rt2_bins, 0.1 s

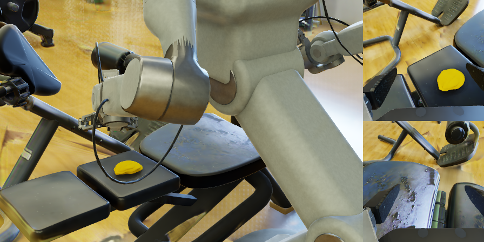R 312 -333 172, 80 21 -56, 28 -96 4, 100. L 304 202 150, 72 -28 -63, -42 -91 -7, 100. Camera -795 776 720, 73 -55 -41, -60 -80 0

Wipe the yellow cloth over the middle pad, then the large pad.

0 128 128 128 128 128 128 0 128 125 125 131 131 113 0
